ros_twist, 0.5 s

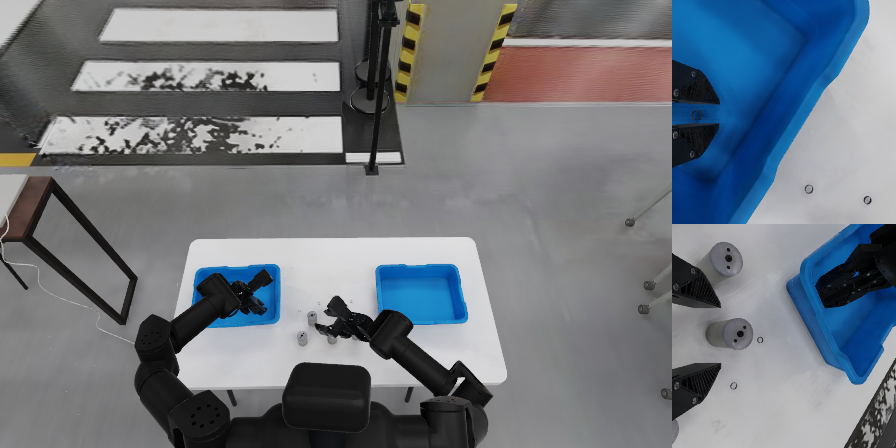R 440 19 85, 40 59 -70, 83 -56 0, 51. L 510 247 27, 20 -28 -94, -81 -58 0, 19. Camera -91 -1 1458, 56 -2 -83, -1 -100 1

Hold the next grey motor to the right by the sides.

right_twist: {linear: {x: 0.031, y: 0.049, z: -0.073}, angular: {x: 0.00, y: 0.00, z: 0.00}}
right_gripper: {position: 0.051}
left_twist: {linear: {x: -0.003, y: -0.032, z: 0.111}, angular: {x: 0.01, y: -0.01, z: -0.30}}
left_gripper: {position: 0.020}
